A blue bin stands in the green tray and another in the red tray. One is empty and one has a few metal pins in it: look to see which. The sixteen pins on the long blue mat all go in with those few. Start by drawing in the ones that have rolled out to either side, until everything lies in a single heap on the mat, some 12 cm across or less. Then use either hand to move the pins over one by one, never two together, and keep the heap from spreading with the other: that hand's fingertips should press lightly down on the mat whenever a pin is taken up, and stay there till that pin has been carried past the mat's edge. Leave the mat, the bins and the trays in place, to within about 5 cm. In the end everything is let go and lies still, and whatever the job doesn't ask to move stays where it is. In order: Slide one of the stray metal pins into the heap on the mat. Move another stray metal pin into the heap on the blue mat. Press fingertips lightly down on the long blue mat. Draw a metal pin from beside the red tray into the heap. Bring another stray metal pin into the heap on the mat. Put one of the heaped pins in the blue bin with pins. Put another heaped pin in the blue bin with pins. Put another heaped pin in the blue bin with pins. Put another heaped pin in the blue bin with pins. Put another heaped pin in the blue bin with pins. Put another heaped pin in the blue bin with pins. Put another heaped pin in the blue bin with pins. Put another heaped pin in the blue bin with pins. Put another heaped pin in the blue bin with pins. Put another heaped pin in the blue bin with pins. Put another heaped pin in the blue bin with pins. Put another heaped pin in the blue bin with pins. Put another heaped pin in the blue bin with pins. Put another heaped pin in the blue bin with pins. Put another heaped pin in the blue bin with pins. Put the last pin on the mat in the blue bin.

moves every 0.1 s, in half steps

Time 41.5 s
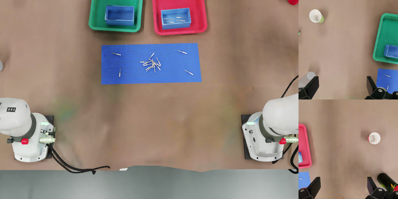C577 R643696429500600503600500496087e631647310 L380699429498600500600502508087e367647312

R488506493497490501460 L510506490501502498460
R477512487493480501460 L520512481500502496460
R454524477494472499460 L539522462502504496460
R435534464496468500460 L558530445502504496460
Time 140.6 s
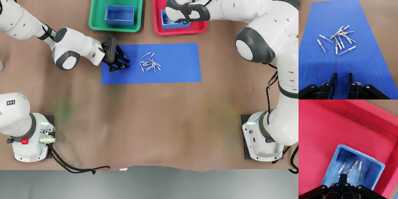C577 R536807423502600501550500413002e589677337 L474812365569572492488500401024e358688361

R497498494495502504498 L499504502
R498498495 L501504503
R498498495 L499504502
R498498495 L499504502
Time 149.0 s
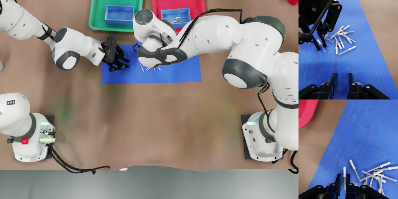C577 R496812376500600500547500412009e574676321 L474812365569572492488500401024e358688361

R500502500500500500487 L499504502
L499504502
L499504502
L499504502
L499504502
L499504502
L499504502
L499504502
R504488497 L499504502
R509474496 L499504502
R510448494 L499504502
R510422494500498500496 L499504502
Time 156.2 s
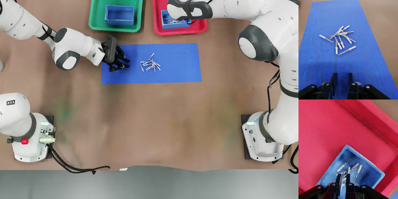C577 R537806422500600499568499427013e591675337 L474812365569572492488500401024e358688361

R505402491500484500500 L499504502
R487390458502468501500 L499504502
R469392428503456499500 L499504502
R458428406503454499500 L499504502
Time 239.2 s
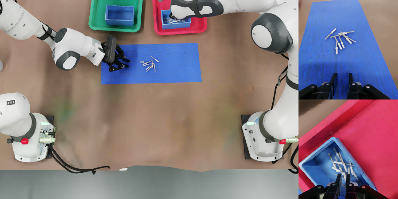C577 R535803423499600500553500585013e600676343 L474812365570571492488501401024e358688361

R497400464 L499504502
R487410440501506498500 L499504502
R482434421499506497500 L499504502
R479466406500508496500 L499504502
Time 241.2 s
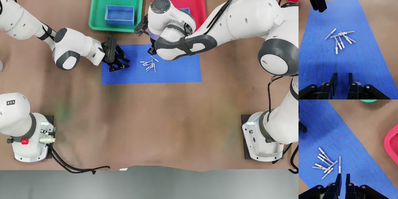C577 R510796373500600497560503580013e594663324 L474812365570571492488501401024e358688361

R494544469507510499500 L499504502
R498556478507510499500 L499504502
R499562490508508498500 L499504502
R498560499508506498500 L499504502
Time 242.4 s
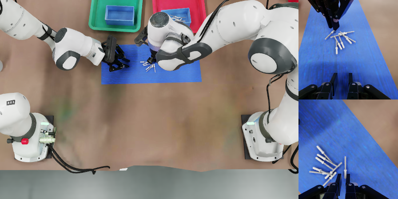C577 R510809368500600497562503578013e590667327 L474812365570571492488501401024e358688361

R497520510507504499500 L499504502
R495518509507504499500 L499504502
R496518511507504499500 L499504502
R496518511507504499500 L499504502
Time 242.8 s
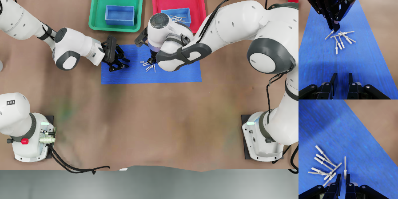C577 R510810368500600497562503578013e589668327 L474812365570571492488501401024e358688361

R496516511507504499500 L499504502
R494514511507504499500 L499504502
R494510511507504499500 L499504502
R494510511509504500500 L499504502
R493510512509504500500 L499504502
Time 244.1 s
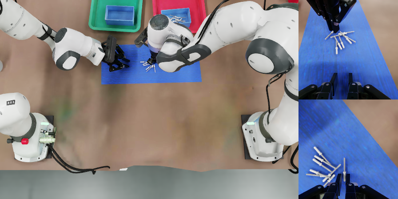C577 R510811368500600498562502578013e588668327 L474812365570571492488501401024e358688361

R496506507 L499504502
R496506507 L499504502
R496506507 L499504502
R496506507 L499504502
R496506507 L499504502
R495504504 L499504502
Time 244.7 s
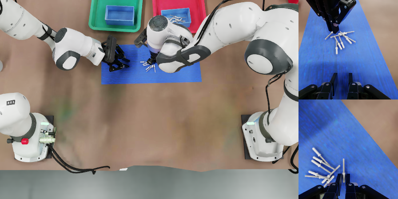C577 R510812369501600500563500578013e588669327 L474812365570571492488501401024e358688361

R495502504 L499504502
R498500504 L499504502
L499504502
L499504502
L499504502
R499502502 L499504502
R499506502 L499504502
R499506502502500501487 L499504502
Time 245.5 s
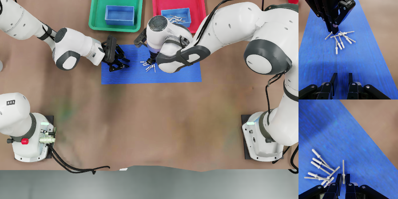C577 R510812369501600500563500577011e587669327 L474812365570571492488501401024e358688361

R500504500500500500487 L499504502
R500502500500500500490 L499504502
L499504502
L499504502
L499504502
L499504502
L499504502
L499504502
L499504502
R503488495 L499504502
R507474492 L499504502
R507448492 L499504502
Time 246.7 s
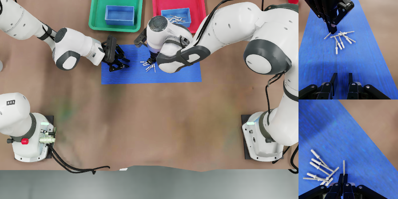C577 R510812369501600500563499577004e588669327 L474812365570571492488501401024e358688361

R507422492 L499504502
R521390512 L499504502
R536370529498498499496 L499504502
R553390552 L499504502
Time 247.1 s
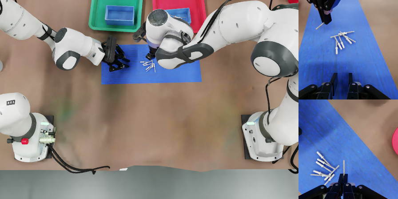C577 R509801373500600502564498577004e591664324 L474812365570571492488501401024e358688361

R563420567496494500496 L499504502
R567452574494492499496 L499504502
R551474549492492498496 L499504502
R546482548491492500496 L499504502
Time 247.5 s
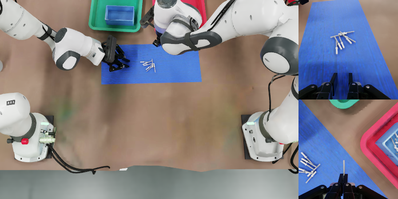C577 R518794385500600503563497577004e597661324 L474812365570571492488501401024e358688361

R542482553493492501496 L499504502
R545480564493492501496 L499504502
R535484552493494501496 L499504502
R537486557493494501496 L499504502
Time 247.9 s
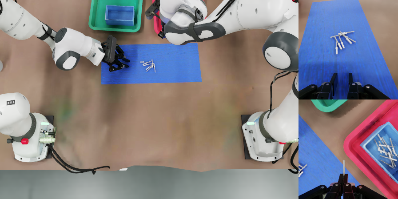C577 R523792394500600503562497578004e599662326 L474812365570571492488501401024e358688361

R537488562493492501496 L499504502
R543486572493492501496 L499504502
R534488555493494501496 L499504502
R536492559493494501496 L499504502
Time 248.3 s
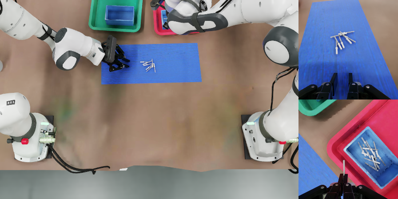C577 R529790404501600503561497579004e601663330 L474812365570571492488501401024e358688361

R537496562493492501496 L499504502
R540498572493492501496 L499504502
R533498557492494502496 L499504502
R533514557492494502496 L499504502
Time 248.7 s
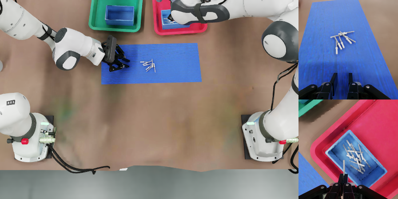C577 R534790414501600503560497580004e602666334 L474812365570571492488501401024e358688361

R531528556492492502496 L499504502
R531536556492492502496 L499504502
R523530545493492501496 L499504502
R514534528495494502496 L499504502
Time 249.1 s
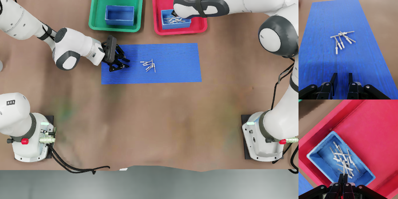C577 R538796421501600502559498580004e602670338 L474812365570571492488501401024e358688361

R504534514495494502496 L499504502
R502534505496492503496 L499504502
R500530504496492503496 L499504502
R501526507498492504496 L499504502
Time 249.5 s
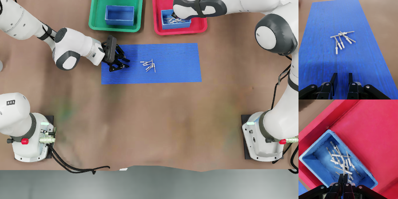C577 R539801421501600500559499581004e601673341 L474812365570571492488501401024e358688361

R502520508499494502496 L499504502
R501512510501494503496 L499504502
R503510511501494503496 L499504502
R504510509501494503496 L499504502
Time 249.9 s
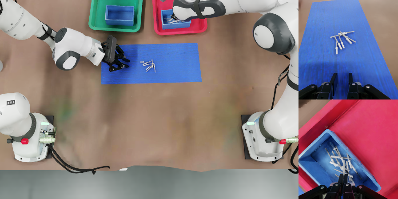C577 R538804421501600500559500581004e601675342 L474812365570571492488501401024e358688361

R504512509502494501496 L499504502
R504512509500494500496 L499504502
R504506509500494500496 L499504502
R502502508 L499504502
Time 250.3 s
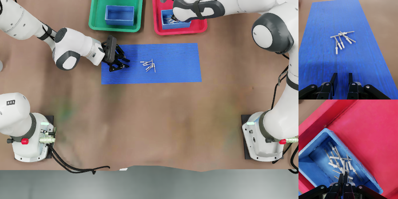C577 R539807421501600500559500581004e601676343 L474812365570571492488501401024e358688361

R502496508 L499504502
R502494508 L499504502
R502494508 L499504502
R503494506 L499504502
R503496506 L499504502
R503496506 L499504502
R503496506 L499504502
R503496506 L499504502
R503496506 L499504502
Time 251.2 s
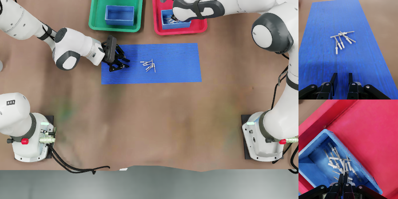C577 R538807422501600500558500581004e600676343 L474812365570571492488501401024e358688361

R504496505 L499504502
R504496505 L499504502
R504498502 L499504502
L499504502
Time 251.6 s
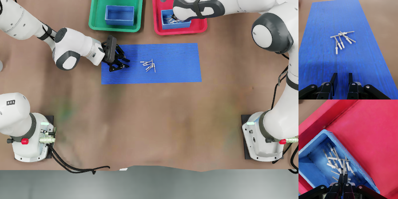C577 R539806423501600500557499582004e601676343 L474812365570571492488501401024e358688361

L499504502
L499504502
R501498498499500502514 L499504502
R501498498499500502512 L499504502
R501498498499500502511 L499504502
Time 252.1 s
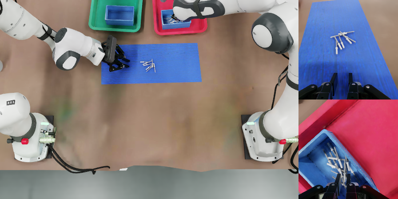C577 R539806423501600500557499582016e601676343 L474812365570571492488501401024e358688361

L499504502
L499504502
L499504502
L499504502
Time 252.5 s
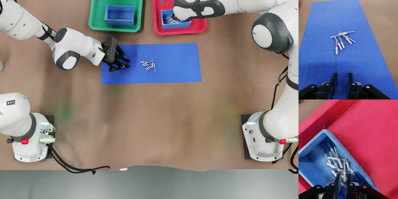C577 R539806423501600500556499583016e601676343 L474812365570571492488501401024e358688361

L499504502
L499504502
R497498496 L499504502
R497498496 L499504502
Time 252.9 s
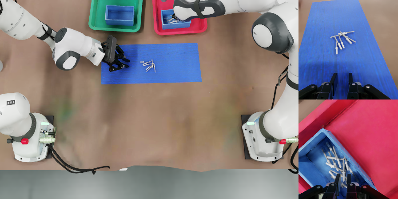C577 R539806423501600500557500582016e601676343 L474812365570571492488501401024e358688361

R498484495 L499504502
R498468495 L499504502
R500432491500508500500 L499504502
R505400487500514500500 L499504502
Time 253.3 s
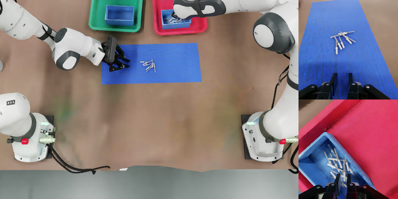C577 R538803424499600501557500582016e601674342 L474812365570571492488501401024e358688361

R498400458499522497500 L499504502
R490412431497530496500 L499504502
R485434407497532494500 L499504502
R479464393497532494500 L499504502
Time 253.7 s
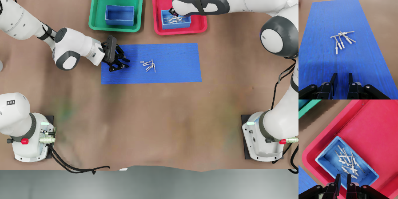C577 R534791418497600501566501575016e602668336 L474812365570571492488501401024e358688361

R476484386497532494500 L499504502
R476496386498534495500 L499504502
R486498414500528496500 L499504502
R484500418502528496500 L499504502
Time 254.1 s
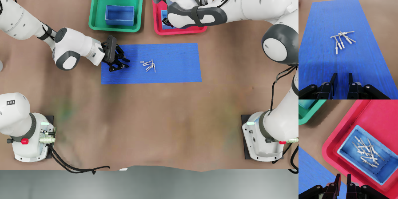C577 R529790404499600499574501567016e600664330 L474812365570571492488501401024e358688361

R482502417502528496500 L499504502
R475504409502532496500 L499504502
R481502423502526496500 L499504502
R479500422504526497500 L499504502
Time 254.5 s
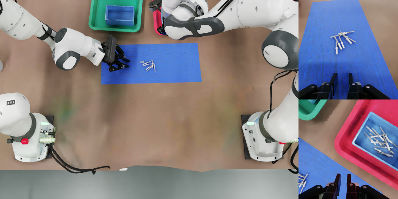C577 R523792393499600499581501558016e599662327 L474812365570571492488501401024e358688361

R478500419503528499500 L499504502
R476502411503532499500 L499504502
R483500427501526498500 L499504502
R481500423502526496500 L499504502
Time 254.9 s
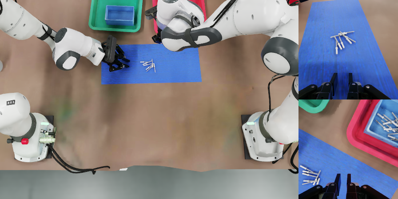C577 R518793383499600499587501549016e597661323 L474812365570571492488501401024e358688361

R478500419502528496500 L499504502
R473504412504532497500 L499504502
R481502428504526497500 L499504502
R480504425504526497500 L499504502
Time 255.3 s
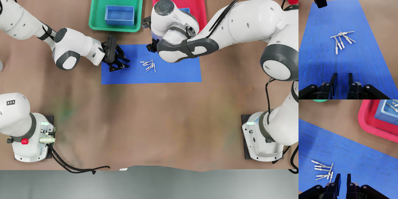C577 R513794372499600499592501539016e594660320 L474812365570571492488501401024e358688361

R480504425504528497500 L499504502
R478506417504532497500 L499504502
R485504432504526497500 L499504502
R490526444504528497500 L499504502
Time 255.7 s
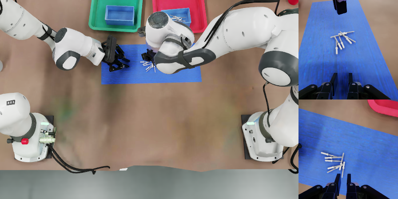C577 R508796361499600498596501529016e592660317 L474812365570571492488501401024e358688361

R497540460504530497500 L499504502
R500554470504532497500 L499504502
R502560483504524497500 L499504502
R504560493504516497500 L499504502
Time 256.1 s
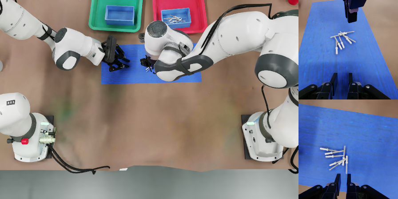C577 R506802356499600498598502518016e589661316 L474812365570571492488501401024e358688361

R504546500505510496500 L499504502
R505538503505506496500 L499504502
R504532505505504496500 L499504502
R503528504505504496500 L499504502
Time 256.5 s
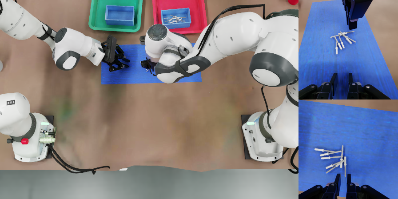C577 R507807355499600498599502516016e587663318 L474812365570571492488501401024e358688361

R502524505506504497500 L499504502
R500522504506504497500 L499504502
R500520504506504497500 L499504502
R500520504505504496500 L499504502
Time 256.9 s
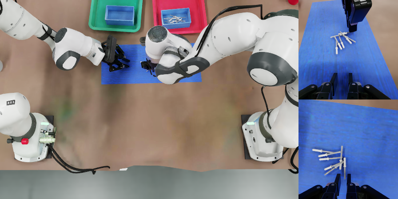C577 R507809355499600498599502516016e586664319 L474812365570571492488501401024e358688361

R502518505505504496500 L499504502
R501518507505504496500 L499504502
R499516506505504498500 L499504502
R499516506505504498500 L499504502
